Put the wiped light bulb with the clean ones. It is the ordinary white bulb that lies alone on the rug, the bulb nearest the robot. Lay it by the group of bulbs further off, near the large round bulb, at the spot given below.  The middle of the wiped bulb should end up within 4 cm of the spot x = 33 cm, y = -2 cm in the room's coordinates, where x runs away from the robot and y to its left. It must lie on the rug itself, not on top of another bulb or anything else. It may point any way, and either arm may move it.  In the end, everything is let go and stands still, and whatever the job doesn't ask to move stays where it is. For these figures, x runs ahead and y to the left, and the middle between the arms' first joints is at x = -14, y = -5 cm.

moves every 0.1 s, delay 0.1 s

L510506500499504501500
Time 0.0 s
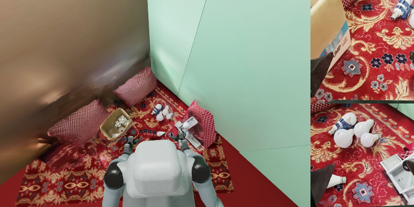C565 R547815322480560578597501524101e585735182 L447814314509560580599502487102e428736171

L520513501498509501500
L528517501497512501500
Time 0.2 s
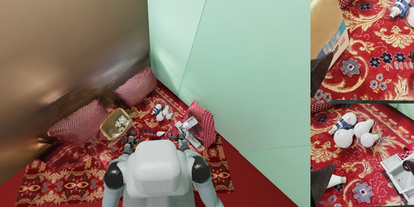C565 R547815322480560578597501524101e585735182 L450815314512561579599502483102e427737172

L530519500497513502500e477512519
L529517500498513502500e479511519
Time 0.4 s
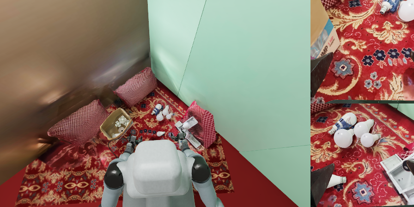C565 R547815322480560578597501524101e585735182 L455819314518562576597503475102e423739175

L529518499497513502500
L531518499497513502500
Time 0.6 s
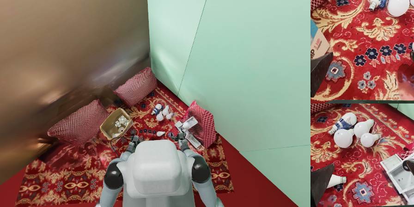C565 R547815322480560578597501524101e585735182 L463823314526565572593504463102e418742180

L529516500498512502500
L529517499497513502500
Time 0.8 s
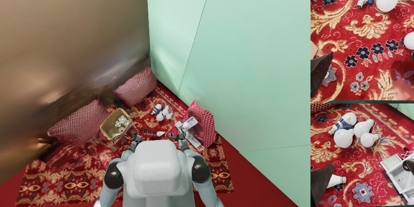C565 R547815322480560578597501524101e585735182 L468826314530566569590504457102e416745183

L531519499497514502500
L528517501498512502500
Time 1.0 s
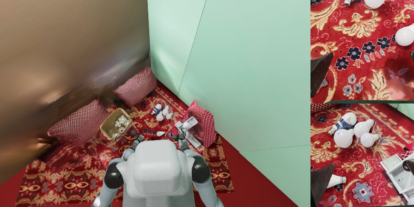C565 R547815322480560578597501524101e585735182 L475830314537568563584504446102e414748188

L528518500497512502500
L529519500497513502500
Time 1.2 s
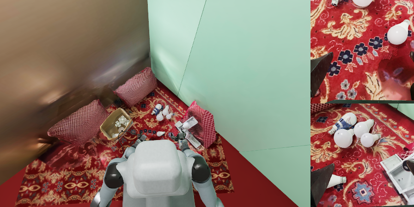C565 R547815322480560578597501524101e585735182 L480833314540569560581504441102e413751192

L527518502497513502500
L526520502497513502500
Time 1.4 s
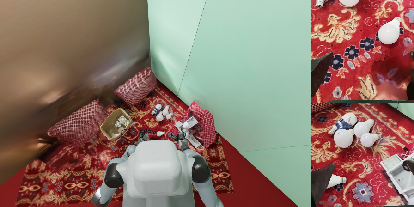C565 R547815322480560578597501524101e585735182 L487837314546572552573503432102e412755199

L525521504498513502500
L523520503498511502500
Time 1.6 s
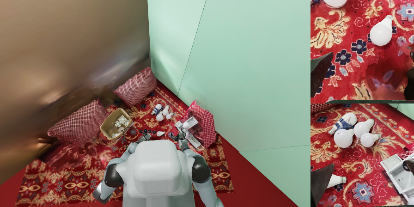C565 R547815322480560578597501524101e585735182 L491840314549573548568503426102e411757204

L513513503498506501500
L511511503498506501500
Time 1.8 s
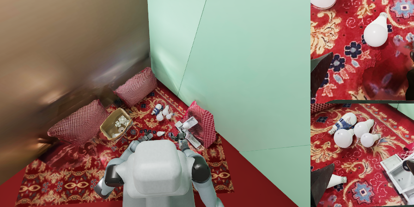C565 R547815322480560578597501524101e585735182 L495844315551574544562503422102e411760210

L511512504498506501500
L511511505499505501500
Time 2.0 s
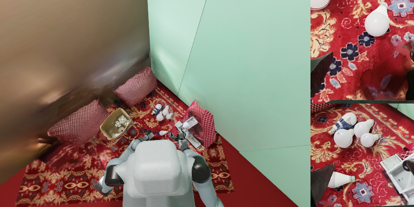C565 R547815322480560578597501524101e585735182 L497846315553575540559502419102e412761213

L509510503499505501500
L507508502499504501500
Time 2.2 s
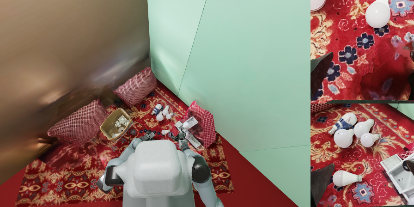C565 R547815322480560578597501524101e585735182 L499848316554576538556502417102e412762216

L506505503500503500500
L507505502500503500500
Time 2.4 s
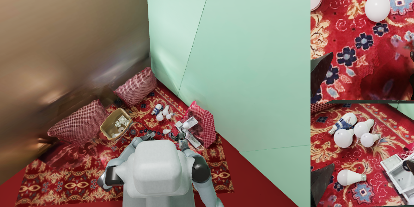C565 R547815322480560578597501524101e585735182 L500850317554576536554502416102e412763219

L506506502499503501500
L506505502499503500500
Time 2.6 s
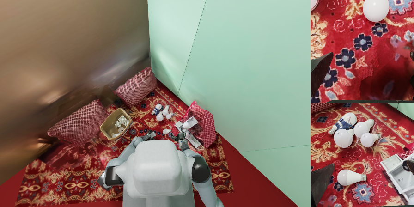C565 R547815322480560578597501524101e585735182 L501851317555576535552501415102e413764220

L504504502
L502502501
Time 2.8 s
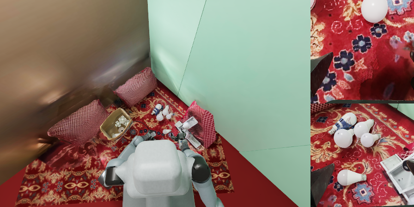C565 R547815322480560578597501524101e585735182 L502852317555577533551501414102e413764222

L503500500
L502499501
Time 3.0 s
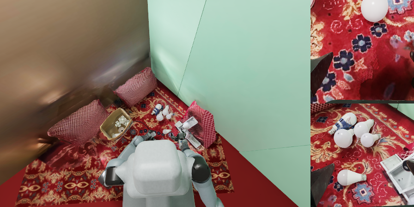C565 R547815322480560578597501524101e585735182 L502852317555577533551501414102e413765222

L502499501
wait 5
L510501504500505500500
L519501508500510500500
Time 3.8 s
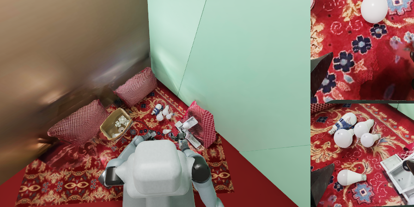C565 R547815322480560578597501524101e585735182 L503852317556577532549501413102e413765224

L526501515501513501500
L530504516501514501500
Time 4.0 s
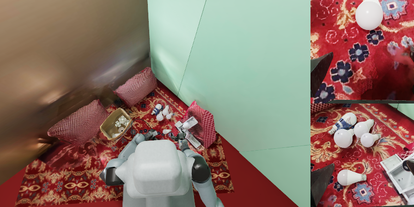C565 R547815322480560578597501524101e585735182 L508852319558577527542501409102e414766230

L523503512501510500500
L519510510500507500482
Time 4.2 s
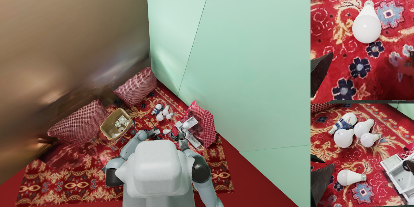C565 R547815322480560578597501524101e585735182 L514852322561576522533502406102e417768237

L519516507499507501482
L520514508500506501487
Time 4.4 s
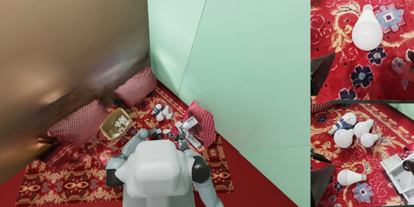C565 R547815322480560578597501524101e585735182 L519855324562576518526501404088e420769244

L509509505500503501500
L506509502
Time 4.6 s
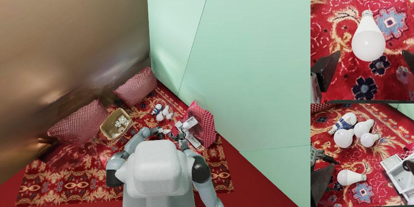C565 R547815322480560578597501524101e585735182 L522857326562577517524502403085e422770247

L507510502
L509510502
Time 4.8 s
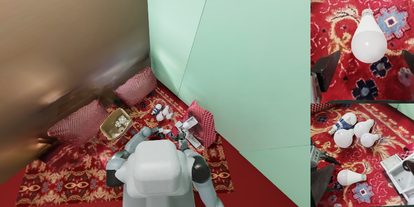C565 R547815322480560578597501524101e585735182 L524859326562577516524501403085e425770248

L506509502
L504507502e500499509
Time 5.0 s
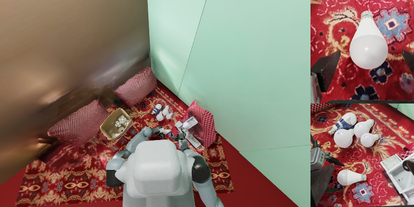C565 R547815322480560578597501524101e585735182 L525860326562577516524501403085e426770249

L504506502e498498510
L502507502
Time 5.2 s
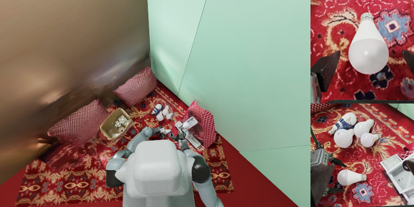C565 R547815322480560578597501524101e585735182 L527862327562577516524501403085e426770251

L501507501
L504505501
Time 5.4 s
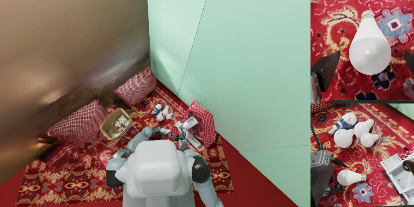C565 R547815322480560578597501524101e585735182 L527863327562577516524501403085e427770252

L502503501500500500460
L500501501500500500460
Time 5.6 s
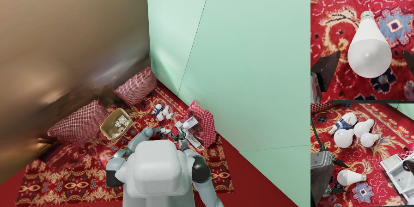C565 R547815322480560578597501524101e585735182 L528864327562577516524501403074e428770253

L499501501500500500460
L500500501500500500460
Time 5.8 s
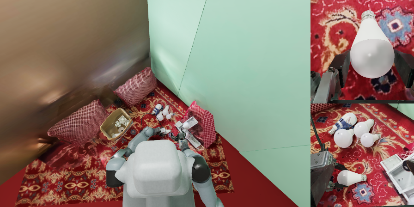C565 R547815322480560578597501524101e585735182 L527864327562577516524501403055e428770253

L500500500500500500460
L500500500500500500460
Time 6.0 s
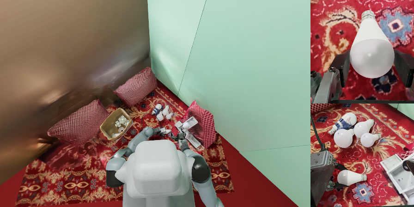C565 R547815322480560578597501524101e585735182 L527864327562577516524501403054e428770253

L500500500500500500460
hold
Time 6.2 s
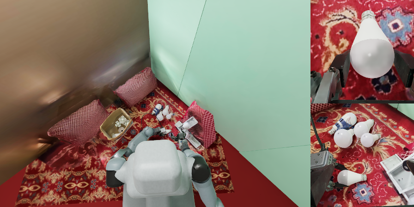C565 R547815322480560578597501524101e585735182 L527864327562577516524501403054e427770253

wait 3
L495489502500498500490
L491477504500496500490
L476470511501489499490
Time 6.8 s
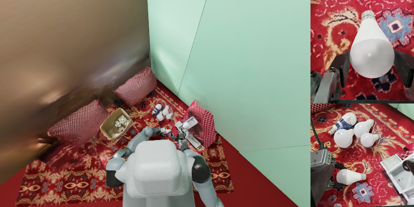C565 R547815322480560578597501524101e585735182 L525860328561577518526501404054e425770250

L464469516501483499490
L461479517500484500490
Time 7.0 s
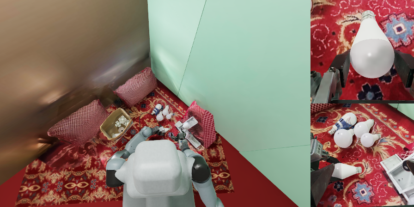C565 R547815322480560578597501524101e585735182 L518854331558577525538501407054e422769246

L468485517500487499490
L469489517500487500490
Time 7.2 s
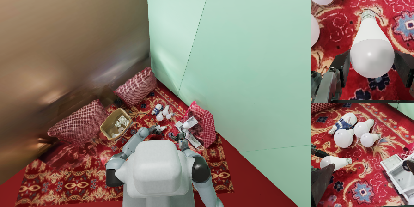C565 R547815322480560578597501524101e585735182 L512851335557577531546501411054e419769241

L479495509500492500490
L481496510500492500490
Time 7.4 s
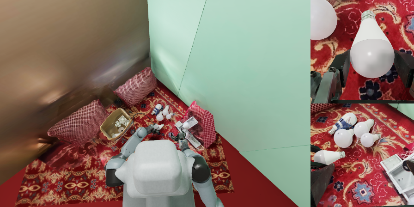C565 R547815322480560578597501524101e585735182 L507850337554577534552501415054e418769239

L473498515500489500490
L467497519500487500490
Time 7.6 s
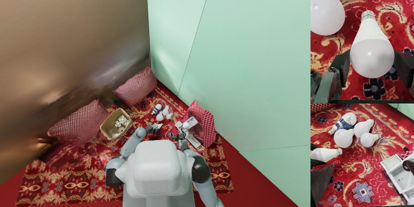C565 R547815322480560578597501524101e585735182 L502849340552577538559501419054e418768237

L479499511500492500490
L480502512500492500490
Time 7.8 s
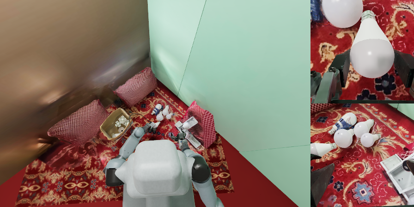C565 R547815322480560578597501524101e585735182 L497849343549577542564501423054e419768235

L475505517500489500490
L469506522500487500490
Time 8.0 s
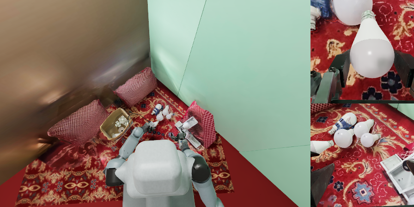C565 R547815322480560578597501524101e585735182 L492849347545576546569502428054e419769235

L476514520500488500490
L483520518499490500490
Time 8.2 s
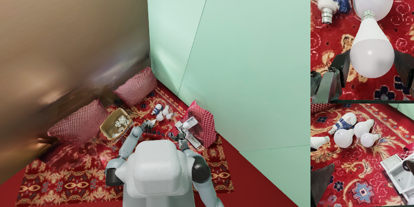C565 R547815322480560578597501524101e585735182 L487851351541576550576502435054e422769234

L490520513499493500490
L490514514500494500490e503501510
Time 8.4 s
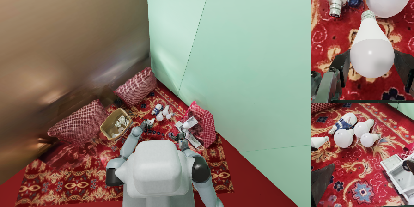C565 R547815322480560578597501524101e585735182 L485855354539577551579501438054e424770236

L493508508500497500490e497499508
L497509504
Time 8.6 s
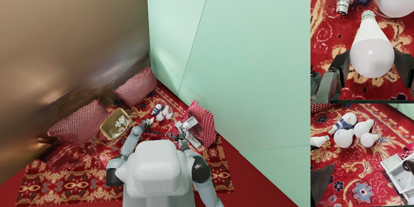C565 R547815322480560578597501524101e585735182 L484857356538577552580501441054e424770237

L500510503
L501510502
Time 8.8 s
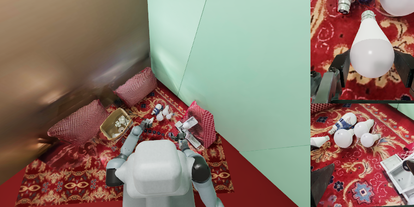C565 R547815322480560578597501524101e585735182 L484859356537577552580501441054e424770238

L502508502
L501507502
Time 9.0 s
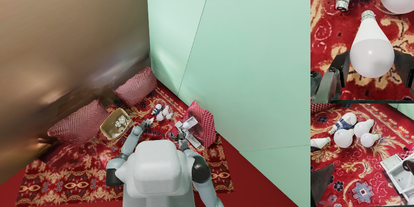C565 R547815322480560578597501524101e585735182 L484861356538577552580501441054e425771239

L502507501e496499507
L502507502e495498508
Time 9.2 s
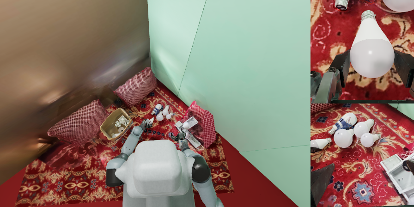C565 R547815322480560578597501524101e585735182 L486862357538577552581500441054e425771240

L499506502
L498503501
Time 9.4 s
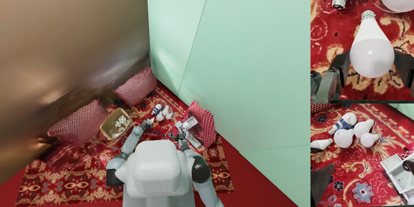C565 R547815322480560578597501524101e585735182 L486863357538577552580501441054e424770241

hold
hold
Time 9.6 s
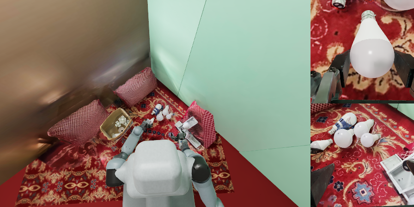C565 R547815322480560578597501524101e585735182 L485864357537577552580501441054e424770242

hold
L499500501500499500524
L499500500500499500524
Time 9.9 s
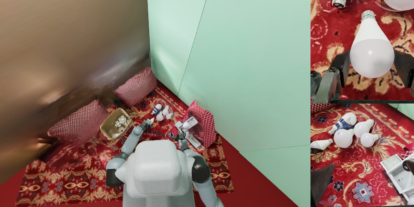C565 R547815322480560578597501524101e585735182 L485864357537577552581501441055e424770242

L499500500500500500520
L500500500500500500507
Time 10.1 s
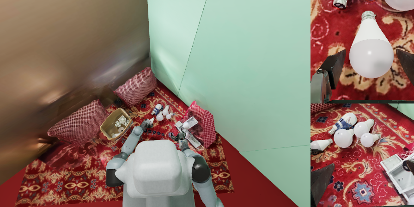C565 R547815322480560578597501524101e585735182 L485864357537577552581501441076e424770242

hold
hold
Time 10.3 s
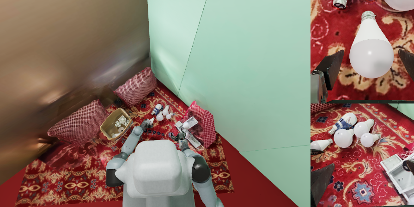C565 R547815322480560578597501524101e585735182 L485864357537577552581501441077e424770241

hold
L495492494
L491483488
L489470487500500500515
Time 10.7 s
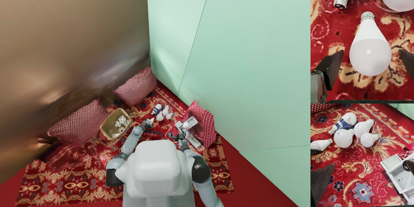C565 R547815322480560578597501524101e585735182 L483861355537577552581501441077e422770238

L491459488500500500515
L493454490501500500520
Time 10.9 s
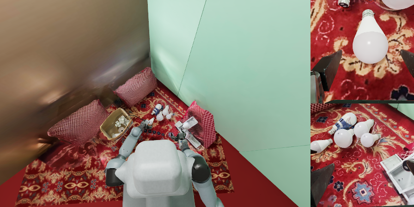C565 R547815322480560578597501524101e585735182 L481853352536577552581501441088e418768234

L494456489501501499513
L497474493501501499508
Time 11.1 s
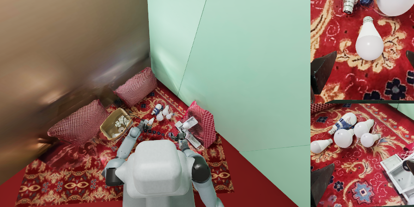C565 R547815322480560578597501524101e585735182 L480847350537577552581501441096e416767232

L499491499
hold
